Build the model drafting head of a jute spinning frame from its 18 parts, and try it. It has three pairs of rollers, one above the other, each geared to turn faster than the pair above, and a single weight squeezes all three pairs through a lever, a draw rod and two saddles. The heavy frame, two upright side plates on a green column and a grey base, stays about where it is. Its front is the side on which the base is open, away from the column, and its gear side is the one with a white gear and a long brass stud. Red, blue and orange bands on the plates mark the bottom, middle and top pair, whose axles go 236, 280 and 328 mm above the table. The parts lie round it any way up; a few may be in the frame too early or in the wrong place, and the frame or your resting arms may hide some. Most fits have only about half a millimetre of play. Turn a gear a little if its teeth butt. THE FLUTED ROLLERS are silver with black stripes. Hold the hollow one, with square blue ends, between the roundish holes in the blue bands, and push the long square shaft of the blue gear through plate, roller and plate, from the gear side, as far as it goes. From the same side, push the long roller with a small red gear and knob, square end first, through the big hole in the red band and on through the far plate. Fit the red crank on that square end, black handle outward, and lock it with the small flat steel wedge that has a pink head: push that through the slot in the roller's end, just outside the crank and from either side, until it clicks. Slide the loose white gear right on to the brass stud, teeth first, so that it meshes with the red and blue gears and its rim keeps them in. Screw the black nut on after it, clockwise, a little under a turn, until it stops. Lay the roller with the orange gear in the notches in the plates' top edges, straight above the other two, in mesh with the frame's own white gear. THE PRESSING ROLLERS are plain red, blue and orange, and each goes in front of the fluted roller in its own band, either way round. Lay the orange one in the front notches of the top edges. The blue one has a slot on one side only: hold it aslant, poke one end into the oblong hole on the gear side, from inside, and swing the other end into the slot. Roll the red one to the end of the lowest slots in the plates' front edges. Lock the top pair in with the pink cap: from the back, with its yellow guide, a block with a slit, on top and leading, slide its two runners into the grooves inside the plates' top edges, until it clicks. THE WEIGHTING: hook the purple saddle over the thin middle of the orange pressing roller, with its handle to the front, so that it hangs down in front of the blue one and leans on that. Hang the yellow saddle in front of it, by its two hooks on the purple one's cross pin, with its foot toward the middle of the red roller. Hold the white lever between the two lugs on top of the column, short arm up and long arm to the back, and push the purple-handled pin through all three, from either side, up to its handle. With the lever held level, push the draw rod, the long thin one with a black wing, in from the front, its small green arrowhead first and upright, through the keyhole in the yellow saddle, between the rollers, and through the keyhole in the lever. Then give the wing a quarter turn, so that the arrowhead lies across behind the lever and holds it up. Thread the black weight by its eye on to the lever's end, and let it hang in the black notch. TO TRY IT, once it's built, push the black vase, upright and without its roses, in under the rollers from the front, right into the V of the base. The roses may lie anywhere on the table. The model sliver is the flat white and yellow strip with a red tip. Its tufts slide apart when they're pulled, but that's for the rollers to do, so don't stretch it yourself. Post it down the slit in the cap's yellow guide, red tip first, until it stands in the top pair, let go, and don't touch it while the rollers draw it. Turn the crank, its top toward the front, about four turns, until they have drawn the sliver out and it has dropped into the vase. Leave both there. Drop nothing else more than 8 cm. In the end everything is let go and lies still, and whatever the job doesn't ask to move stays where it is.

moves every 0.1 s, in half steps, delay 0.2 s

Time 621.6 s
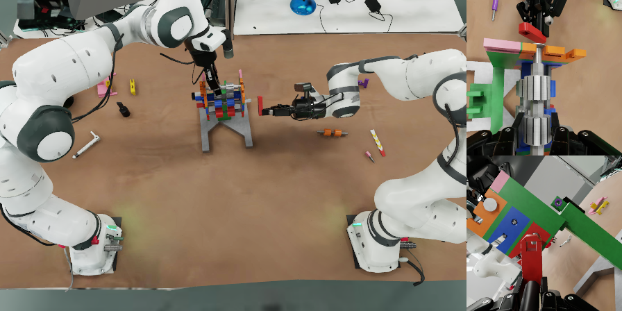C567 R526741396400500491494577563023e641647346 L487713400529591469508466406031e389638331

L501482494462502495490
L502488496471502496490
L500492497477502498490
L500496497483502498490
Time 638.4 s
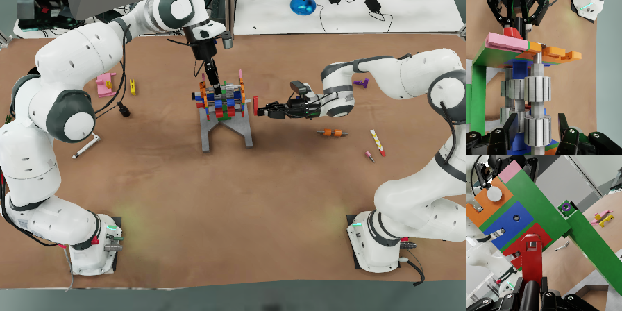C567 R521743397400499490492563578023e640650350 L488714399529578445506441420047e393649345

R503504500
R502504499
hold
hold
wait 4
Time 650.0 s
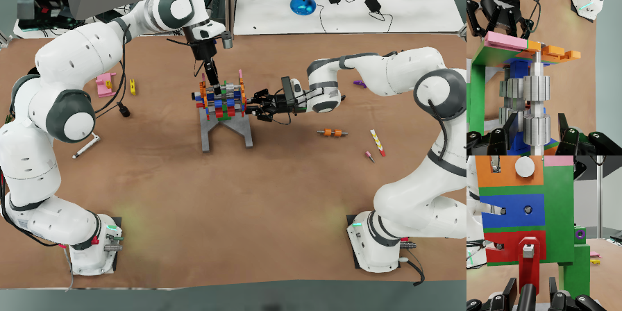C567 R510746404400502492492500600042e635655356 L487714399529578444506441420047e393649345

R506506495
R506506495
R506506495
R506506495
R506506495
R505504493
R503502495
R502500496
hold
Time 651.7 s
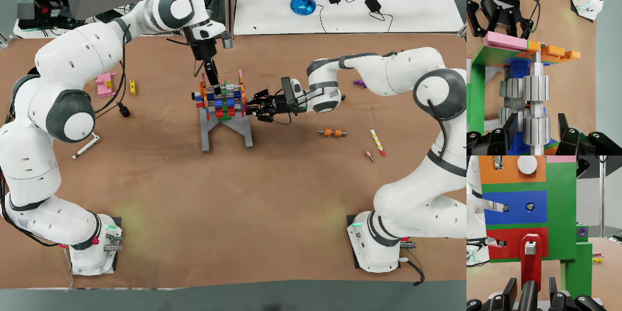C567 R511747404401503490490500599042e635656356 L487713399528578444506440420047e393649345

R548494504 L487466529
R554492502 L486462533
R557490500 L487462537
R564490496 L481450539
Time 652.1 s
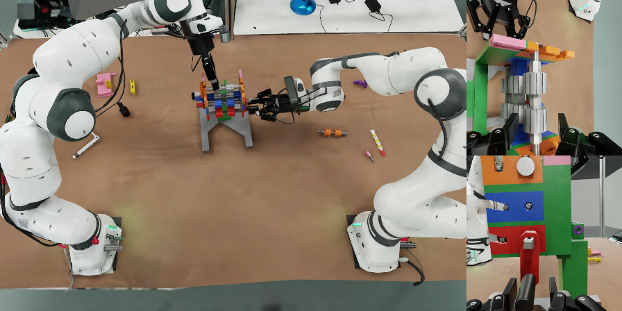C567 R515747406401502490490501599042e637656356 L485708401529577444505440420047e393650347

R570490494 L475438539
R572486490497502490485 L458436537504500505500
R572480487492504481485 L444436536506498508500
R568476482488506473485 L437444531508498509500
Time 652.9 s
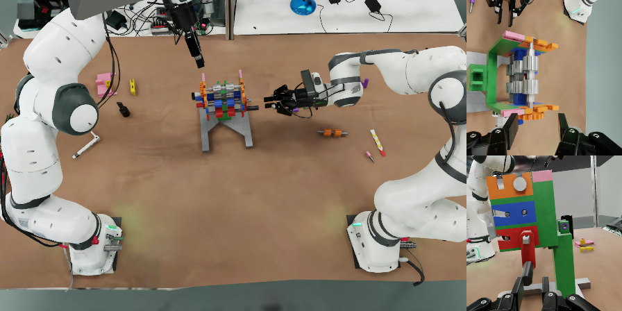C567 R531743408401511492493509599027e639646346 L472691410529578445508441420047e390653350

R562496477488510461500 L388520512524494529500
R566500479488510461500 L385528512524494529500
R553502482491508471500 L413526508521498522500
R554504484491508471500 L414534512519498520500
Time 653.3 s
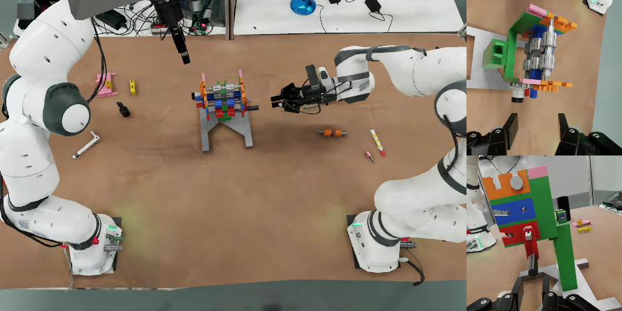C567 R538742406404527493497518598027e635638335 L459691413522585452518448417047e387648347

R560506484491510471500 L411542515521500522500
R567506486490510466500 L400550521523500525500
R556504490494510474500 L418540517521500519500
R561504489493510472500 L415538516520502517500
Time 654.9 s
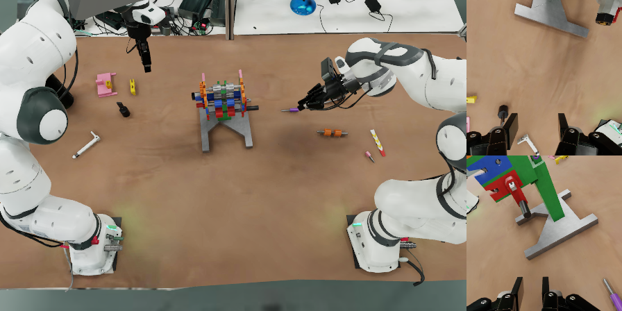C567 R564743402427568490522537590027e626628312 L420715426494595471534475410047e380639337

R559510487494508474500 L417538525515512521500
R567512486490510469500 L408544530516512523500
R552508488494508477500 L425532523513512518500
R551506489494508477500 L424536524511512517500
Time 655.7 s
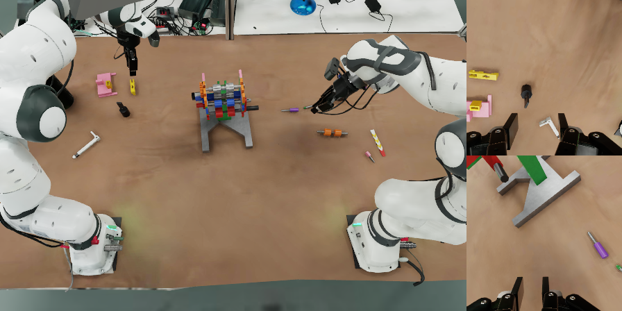C567 R578746400446583486537539584027e624627308 L402727433479595477534486407047e378639338

R544502490491506476500 L427546540510514518500
R548504489488508473500 L418552545509516521500
R535498492492506481500 L434540537507514515500
R539502491492504481500 L433542538506514513500
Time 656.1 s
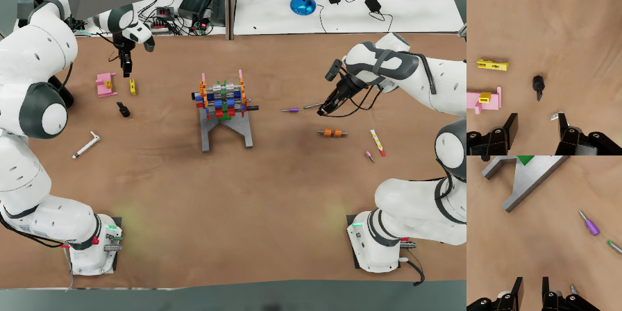C567 R585748399456588483545538581027e624627308 L394734438472594480533490406047e378641340

R548506489489504478500 L428542542507516515500
R557510487487506475500 L420548548508516516500
R540506492490504482500 L435538538506514513500
R539508494489504483500 L437540540504516515500
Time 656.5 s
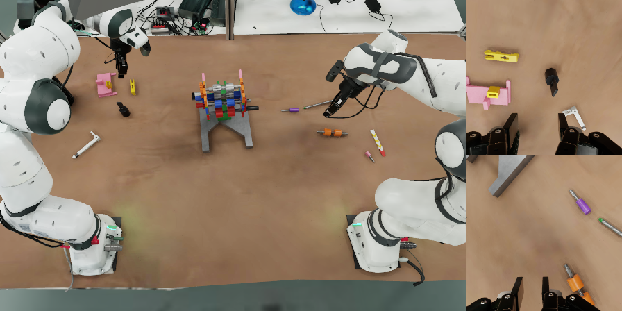C567 R592750397466592479552536577027e624627308 L385741442466592482532493405047e377643343

R540514492487504482500 L432542543504518515500
R545518491486506477500 L426546551506518516500
R530516496488504486500 L439534546504516515500
R526516497487504485500 L439536548504516515500
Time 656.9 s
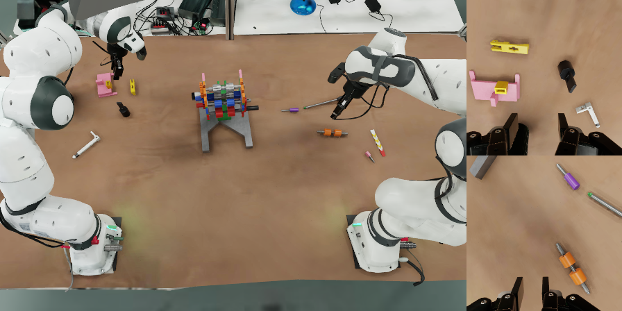C567 R600752395478594475559533574027e625627309 L377748447461591483529495405047e377646347

R529516497486504483500 L437538555504518515500
R533518496485506479500 L430544563504518515500
R522514498488504486500 L443532553503516513500
R526520497487504485500 L441536557502516512500
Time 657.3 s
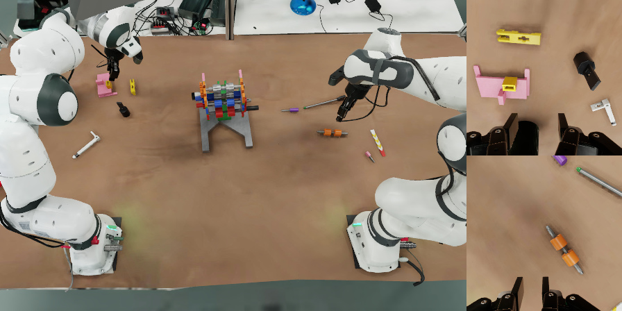C567 R606754394488595470565530570027e627628312 L370756451457589485527497404047e377650352

R536524493486504483500 L440538563503516513500
R545530491483506480500 L436542567503518513500
R554538486481508474500 L432548572503516510500
R564546486477510470500 L434550573502514509500
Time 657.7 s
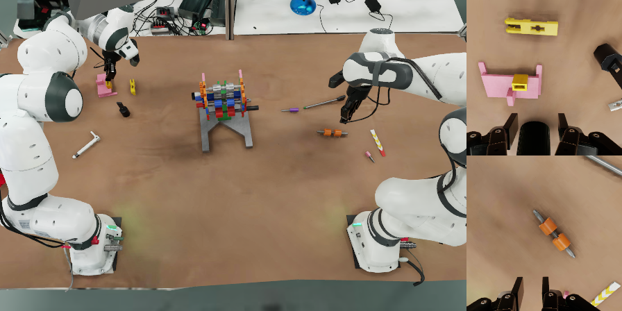C567 R612757393499594465571525566027e630629317 L363763457453587486525498403047e376656357

R565554485475512466500 L439546564504512507500
R560558484473512465500 L445540556504512507500
R548560486473512465500e532550598 L462522542504512507500
R540560485473510465500e522556599 L474504532502514506500
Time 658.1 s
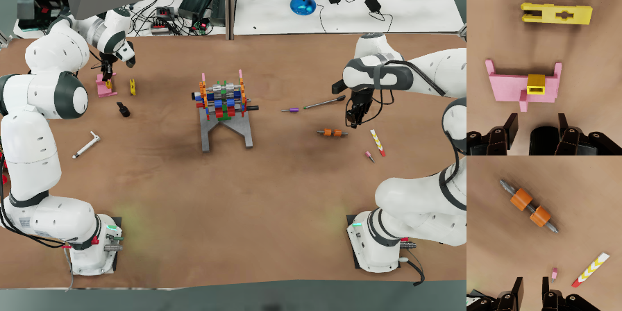C567 R625763389516588456579516559027e634633325 L355772463452587486525498403047e375663362

R522544492481506477500 L485490526502514506500
R514540491485504482500 L488484523502514506500
R514534491487504485500 L487484521504514507500
R517530489487504485500 L487486519501512507500
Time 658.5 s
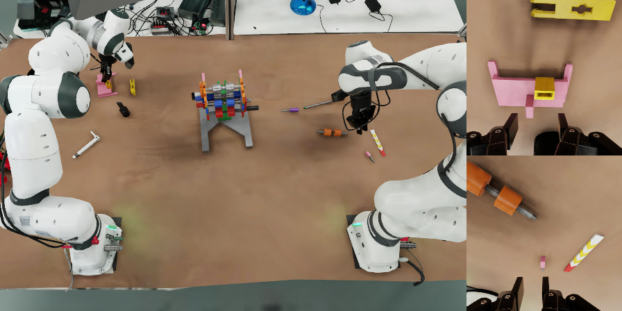C567 R631771387527580446584508553027e637639336 L353774465452587486524498403047e374666364

R514530488487502487500 L487486516501512507500
R507528489488502492500 L487486516501512507500
R501526489491500495500 L486488514501512507500
R498522488493500498500 L486488514501512507500
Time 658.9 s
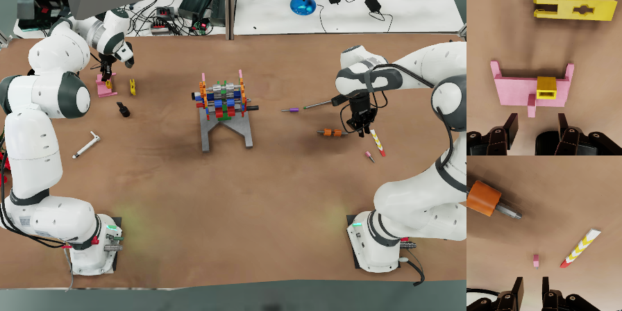C567 R635774386533574442586502551027e638642341 L353774465452587487524498403047e374666364

R497520487493500498500 L486488514501512507500
R498518486493500498500 L486488514501512507500
R497518487493498498500 L486488514501512507500
R495514491493498501500 L489490515502510506500
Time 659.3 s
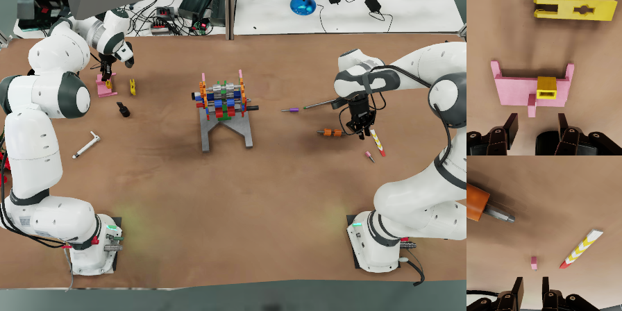C567 R636777385534572440587500550027e639644344 L353774465452587487523498403047e374666364

R492512494494498502500 L493492511501508504500
R491508495495498504500 L497494505503506503500
R492506496 L500496503
R491504495 L501496502
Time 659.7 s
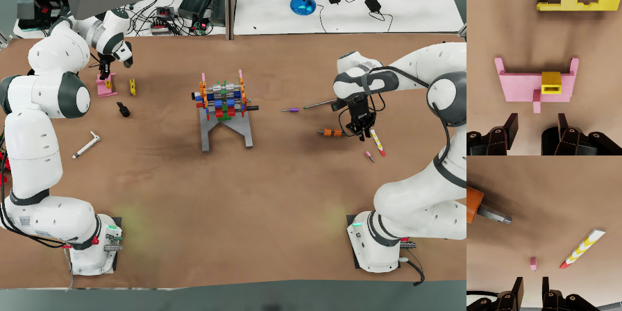C567 R637778384535571439587499549027e639645345 L352773467450586489520499402047e374666364

R491504495
R491504495
R492504494 L499498496
R492504494 L499498496
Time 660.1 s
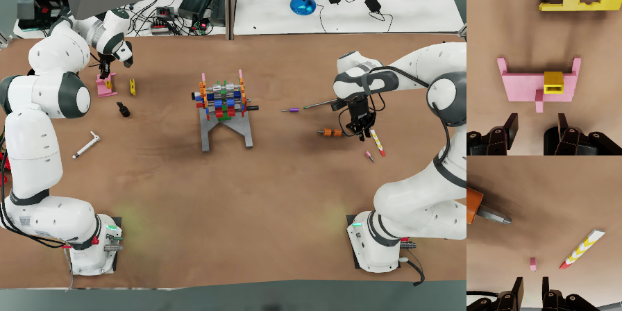C567 R637778384535571439587499549027e639645345 L352773468450586490519500402047e374666364

R492504494 L498498494
R493506495 L498498494
R493506495 L498498494
R492504496 L499498493
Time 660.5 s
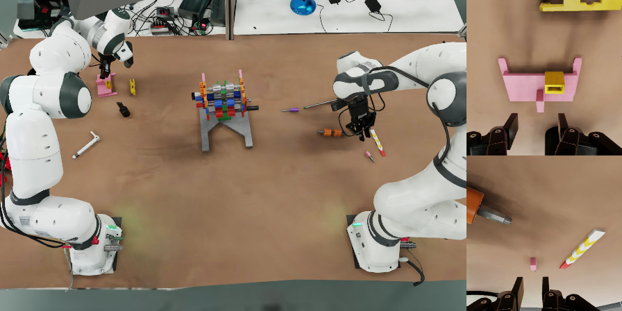C567 R637778384535571439587499549027e639645345 L352773468449585490518500402047e375666364

R493504498 L501498494
R493502498 L501498494
R493502498 L501496494
R493502498 L499496496
R496502498 L499496496
R496502498 L499496496
R496502498 L501496494
R496500498 L501496494
R496500498 L501496494
R496500498 L501496494
R496500498 L501496494
R496500498 L499496496
R496500498 L499496496
R494500499 L500496497
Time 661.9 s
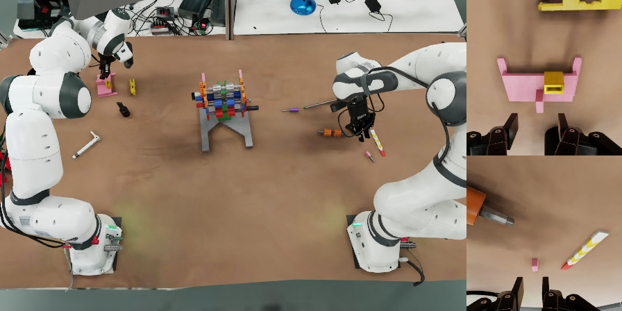C567 R636779383535571439587500550027e639646346 L352773467449585490518500402047e375666364

R496500501
R497498500
hold
hold
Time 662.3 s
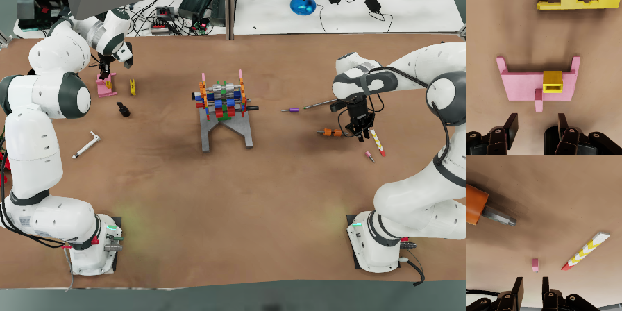C567 R636779383535571439586501551027e639646346 L352773467449586490518500402047e374665364

R504504492513500510516 L489518499
R509510482527500517516 L479538499500498497500
R515514472540500524516 L470554499
R524508457547502526500 L463566499
R528498446550502526500 L466568503
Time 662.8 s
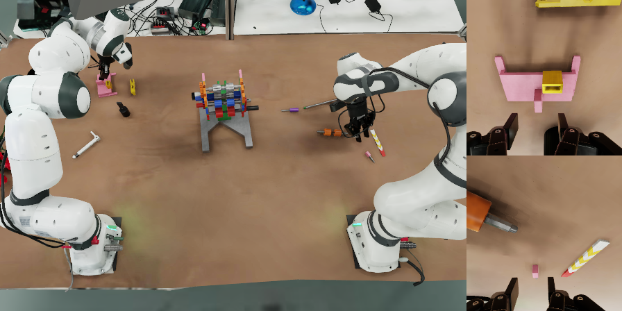C567 R636782385531577445586503552043e639643342 L350775466449586491518500402047e374666364

R528494443550502526500 L470564504
R527496441548502523500 L477554506
R526502444546502521500 L481544508
R523508452533502512500 L486532509
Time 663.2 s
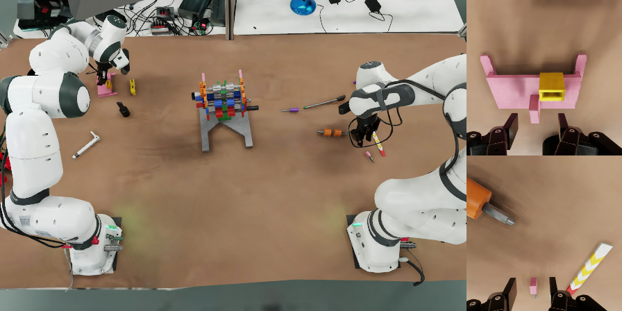C567 R639785380516593466585504552043e638634327 L345784465450586490518499402047e372668366

R519512461522502505500 L492522509
R514514473513504500500 L495516509
R511514485508502501500 L495512509
R514510491507502499500 L495512509
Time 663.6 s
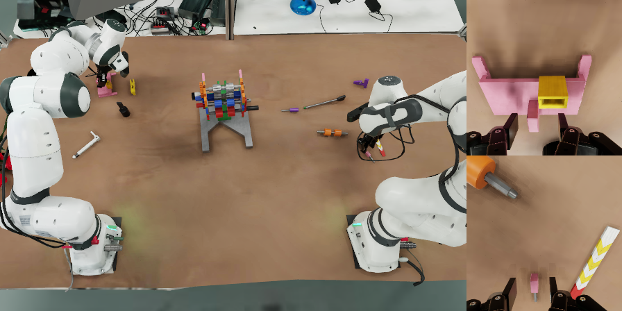C567 R640787374512596474585503552043e636630319 L344785465450586490518499402047e372669366

R515512493507502499500 L495512509
R515516493507502499500 L498512510
R514522491507504499500 L498512510
R511522491507504499500 L499510508
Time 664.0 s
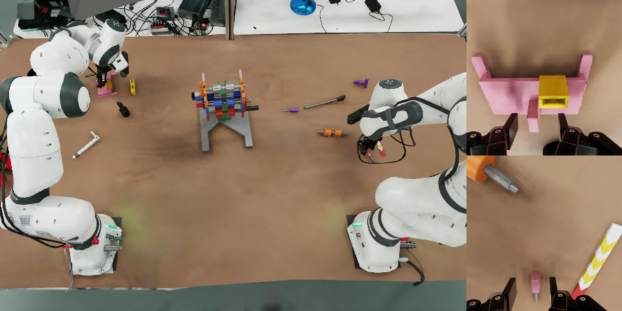C567 R641788374513596475585503553043e636630320 L344786465450586490518499402047e372669366

R508518494507506499500 L501508510
R506512495506506501500 L501506510
R506508498507506499500 L501506510
R506506498506506498500 L501506510
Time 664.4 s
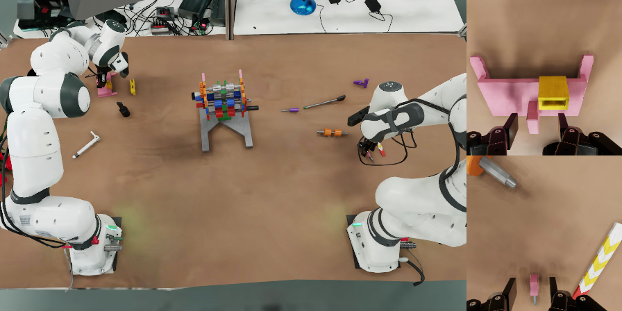C567 R641790373512596475584503554043e637631321 L344786465450586490518499402047e372670366

R507504499506506498500 L501506510
R506504498506506498500 L501506510
R506504498506506498500 L501506507
R506504498506506498500 L501504504
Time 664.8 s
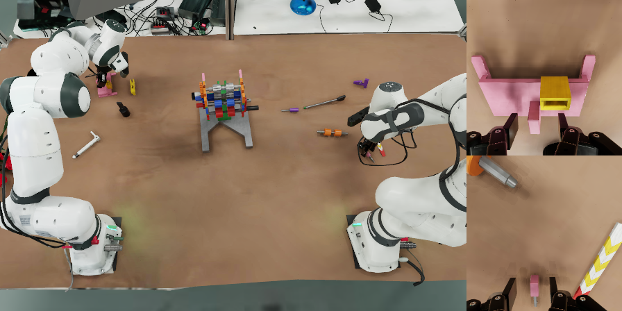C567 R641790373512596475584503554043e638631321 L343786466450586490519500402047e372670367

R506504498506506498500
R506504498506506498500
R507504496504504499500
R506504495
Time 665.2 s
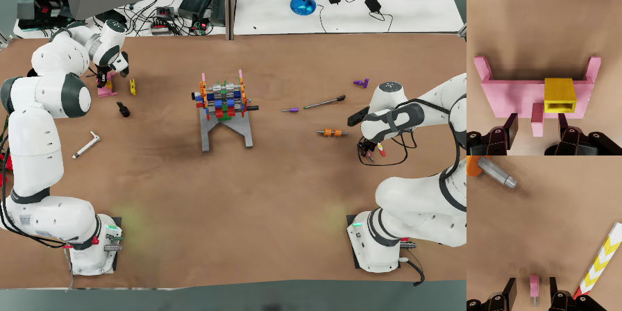C567 R642790373513596476585502553043e638631321 L343787466450586490519500402047e372671367

R505502496
hold
hold
hold
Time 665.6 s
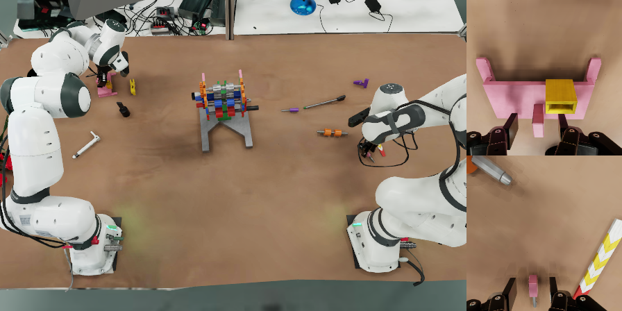C567 R642791372512596477585502552043e638631321 L344787467450586491519500402047e371671367

R503500500503500500460 L500498497500500500460
R503498500503500500460 L500498497500500500460
R503498500502500499460 L500498497500500500460
R502498499500500500473 L500498497500500500469
R502496499500500500488 L500498497500500500484
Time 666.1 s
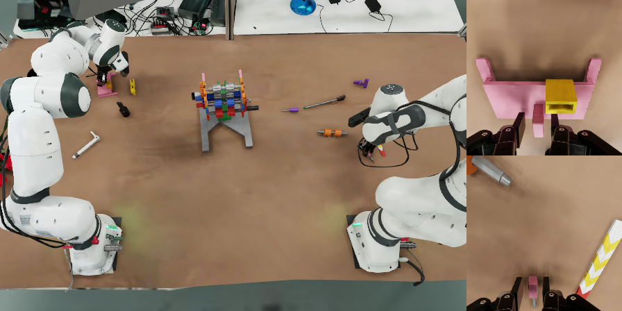C567 R642791373512597477586501552013e638631321 L344787467450586491519500402016e371671367

R502496499500500500491 L500500497500500500487
R502496499500500500491 L500500497500500500487
R502496499500500500491 L500500497500500500487
hold
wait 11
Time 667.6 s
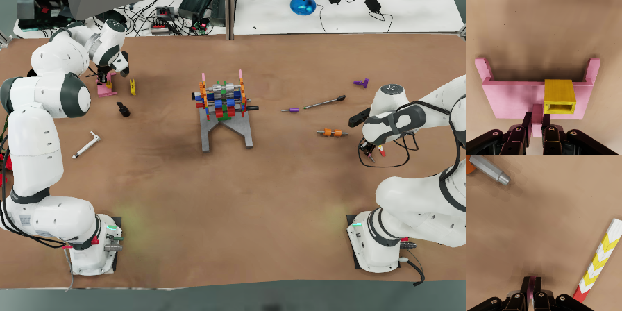C567 R642791373512597478586501552010e638631321 L344787467450586491519500402013e371671367

hold
hold
hold
hold
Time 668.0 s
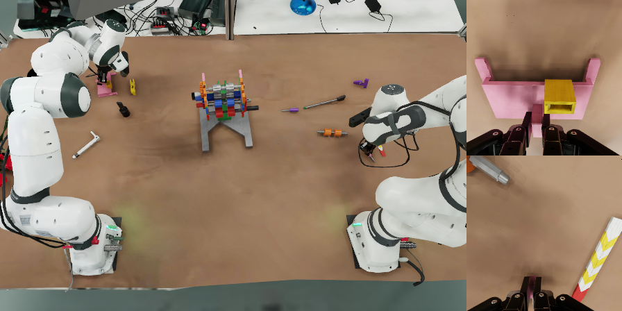C567 R643790372512597478586501551010e638631320 L344787467450586491519500402013e371671367

R498488501 L500486497
R498474501 L500472497
R500460500 L502456499
R503448497 L501442502
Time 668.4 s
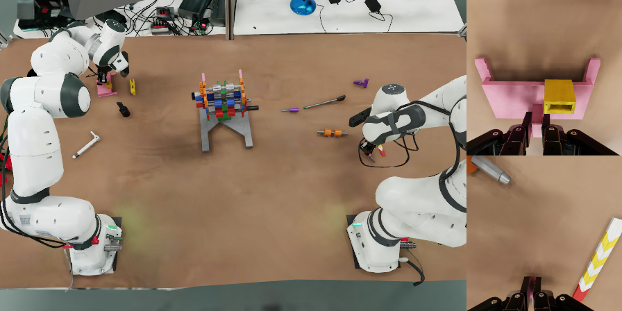C567 R642790373511597478586502551010e637630319 L344787466450586490519500402013e371670367

R488450507498494504491 L510428499499508498490
R472454516497488515491 L517418496497514497490
R448462525498482523491 L535410492495522494490
R432468533497480528491 L548406489495526494490
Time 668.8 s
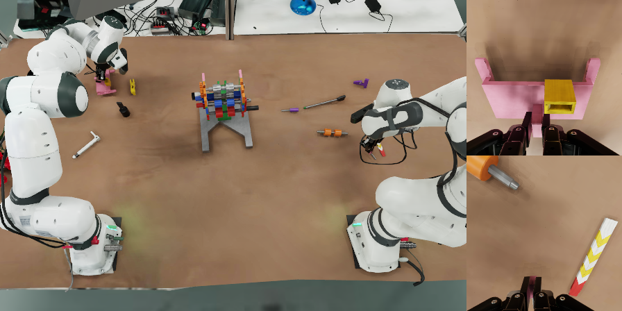C567 R640783374508597478585505553010e632628314 L345780467451587493517501402013e371666364

R430474535498482525491 L548414489495526494490
R421472537498484525491 L552418488495528497490
R417470538498484525491 L557422487495528497490
R410466539498484525491 L562422487495530497490
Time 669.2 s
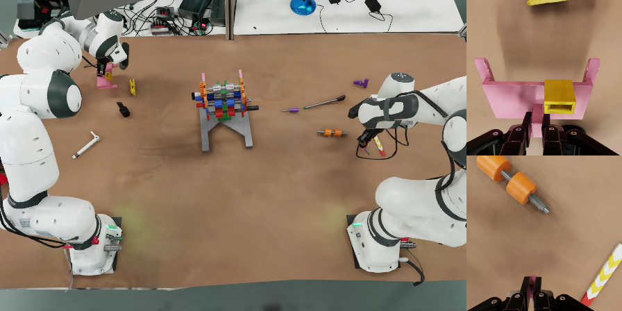C567 R631779378496598479578516561010e629628311 L352769466453588497506500400013e372658359

R432472531497488518491 L545440491496524498490
R433470529497488518491 L548440492497522500490
R428468529498488520491 L552438491497522500490
R418464532499486524491 L563434492499526498490
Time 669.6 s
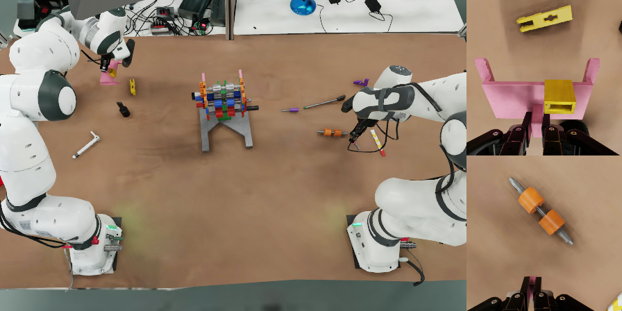C567 R620775382487597479571524566010e628628311 L361760465455589502495499400013e373652354

R435472525500490518491 L549444496497520500490
R434470524500490518491 L552442493497520500490
R430466525499488521491 L555440494497522500490
R418460527499486524491 L563434492497524500490
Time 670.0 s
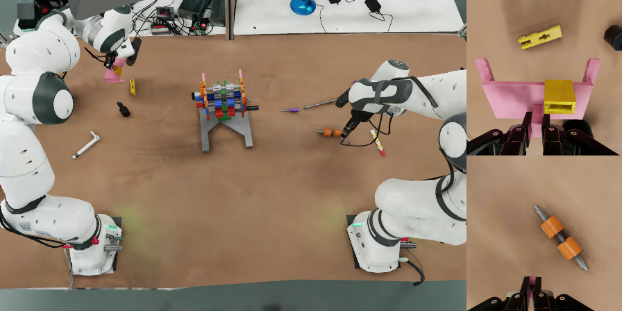C567 R610772385478595480565530570010e627628311 L370754464457590506485500401013e374648350

R435466522500490518491 L549446493497518500490
R434466524500490518491 L554442489497520500490
R430464522501490520491 L558442488497522500490
R420458525502488524491 L568438488496526498490
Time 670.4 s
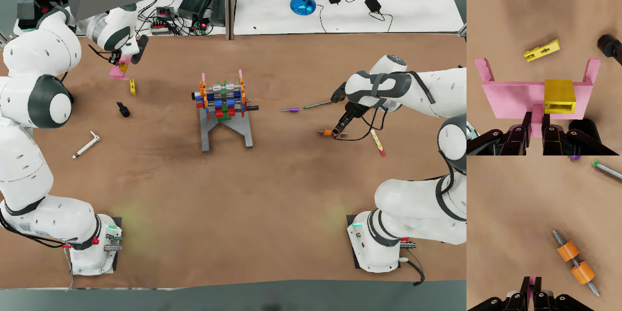C567 R601767388470593480557534575010e626628311 L379747463458590510476500403013e376645346

R437466521501490520491 L552448491494520499490
R434464521501490520491 L555446491494520499490
R431460521501488523491 L559446490496522498490
R420456522503486526491 L572442490496524498490
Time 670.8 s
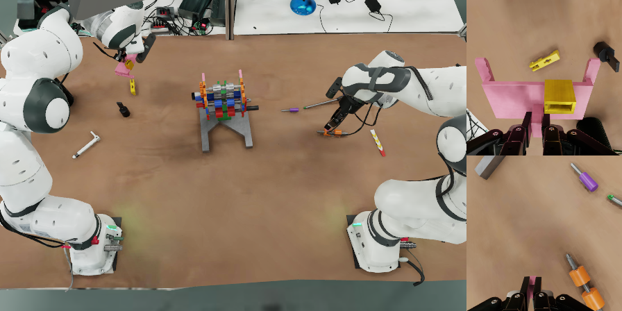C567 R592763391462591481549537579010e626628311 L388741461460591514466500406013e377643343

R436464520501490520491 L556452490496518498490
R434464521502490522491 L561450489496518498490
R430462519502490524491 L565448488496520498490
R420456522505488527491 L575444487496522498490
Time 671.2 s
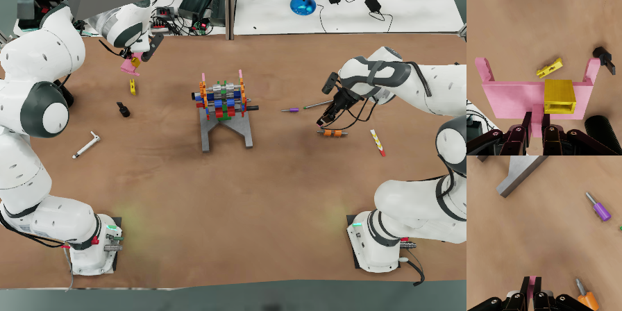C567 R583758393454587482541539583010e625628311 L398735460462591519457500410013e379641340

R437466518502492522491 L558454491496518498490
R436464520502490522491 L562452490496520498490
R430460519502490524491 L566450492496524498490
R420454522505488527491 L579446492496528498490
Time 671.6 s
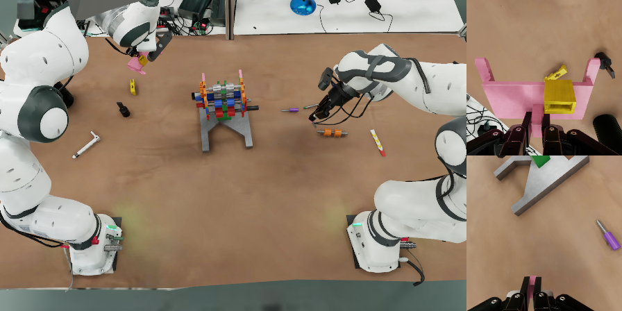C567 R574753395446583483533539586010e624628310 L408730458464591523449501414013e380639337

R436466520502492522491 L561454496496522498490
R433464519502492522491 L566452495496520498490
R427462519502492524491 L570450496496522498490
R417454522503490529491 L581446495496524498490
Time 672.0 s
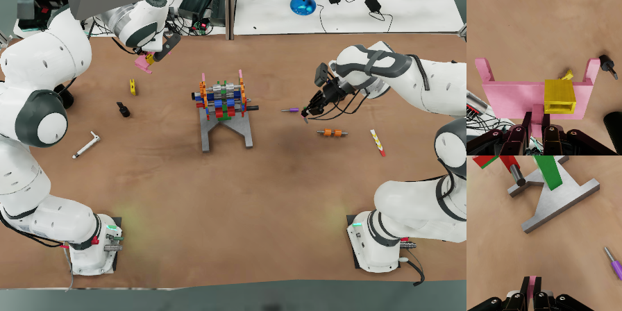C567 R565747397439578485525537590010e624628310 L417725456467591527439501421013e381638335

R434464521499492521491 L564454496496518498490
R433464522501492523491 L569452495496520498490
R428462523503490526491 L571452495496522498490
R418456524504490530491 L581448495497526500490
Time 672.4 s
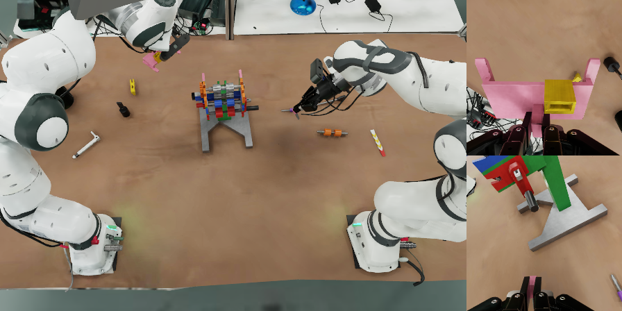C567 R556742399433573486518535592010e623628310 L428721454470590530431502427013e383638334

R436466520502492524491 L564456496497520500490
R431462521502492524491 L567456493497522500490
R424456521503492529491 L571456495497524500490
R413448523506490532491 L581452495498528501490
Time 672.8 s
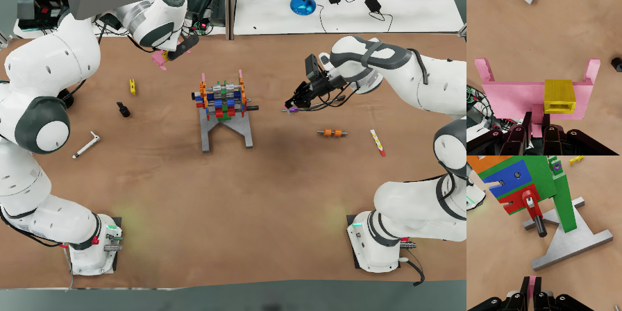C567 R548736400426566487511531595010e623628311 L438716452474590534424502435013e385638333

R431462521502492524491 L564458499498520501490
R431460521502492524491 L567458499498520501490
R427456522503492529491 L572460500498522501490
R418448524507492533491 L584458498500526503490
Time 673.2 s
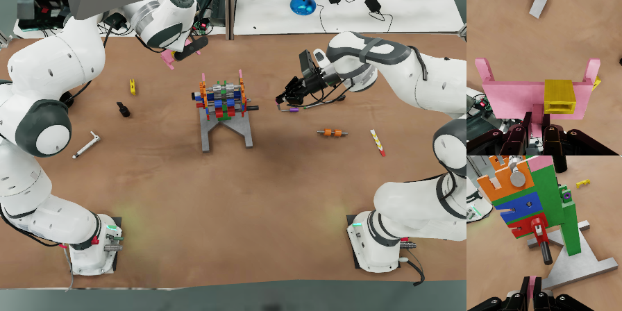C567 R538730402420559488504526597010e623628313 L448712450478590537417503444013e387638332

R436462520503494526491 L565466503500520503490
R440462519503494526491 L571470504500520503490
R440462519505494527491 L578472506498524504490
R434456521508494532491 L589472504500528503490
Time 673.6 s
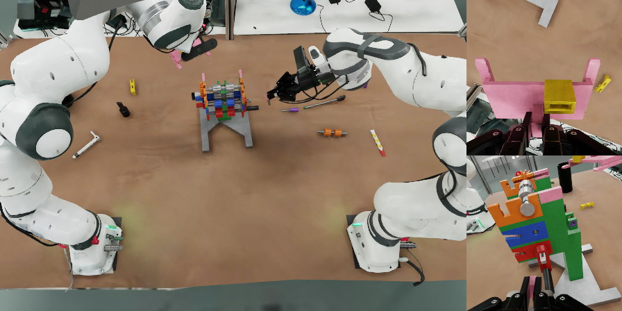C567 R529724403414550489499519598010e623629314 L458708447481589541412503453013e389638331

R447466518503494526491 L572476508500522503490
R449468517503494526491 L576478504501524504490
R449466517503494526491 L579478502501528504490
R446464516505496527491 L584478501501530504490
